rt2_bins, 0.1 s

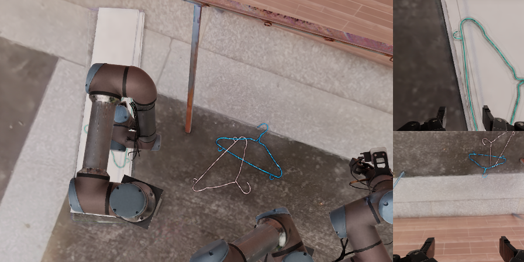R 373 -365 1038, 46 1 -89, 0 100 1, 88. L 308 525 156, -1 -1 -100, -9 100 -1, 52. Camera 54 78 2508, 15 6 -99, 37 -93 0

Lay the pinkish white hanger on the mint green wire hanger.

0 128 128 128 128 128 128 0 130 116 126 127 128 107 103
